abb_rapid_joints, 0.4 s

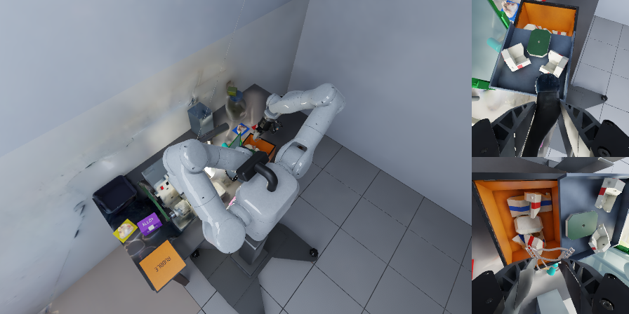R joints -98 33 61 -107 -63 -40 -27, 323 -371 179, 15 39 -91, -6 92 39, 36. L joints -47 -96 28 -124 -155 14 24, 203 -153 201, 14 -37 -92, -94 -35 0, 34. Camera -181 348 1260, 38 -41 -83, -72 -69 1
T_ROB_R: MoveAbsJ [-97.5,32.5,60.9,-106.9,-62.8,-40.0,-26.5], vmax, fine, tool0;
T_ROB_R: g_MoveTo 35.5;
T_ROB_L: MoveAbsJ [-47.3,-95.7,28.4,-124.2,-154.6,13.8,23.8], vmax, fine, tool0;
T_ROB_L: g_MoveTo 33.7;

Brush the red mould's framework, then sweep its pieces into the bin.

T_ROB_R: MoveAbsJ [-120.2,26.3,79.3,-87.7,-62.0,-42.7,-17.6], vmax, fine, tool0;
T_ROB_R: g_MoveTo 24.8;
T_ROB_L: MoveAbsJ [-43.0,-102.7,29.4,-118.2,-154.8,11.8,25.0], vmax, fine, tool0;
T_ROB_L: g_MoveTo 23.5;
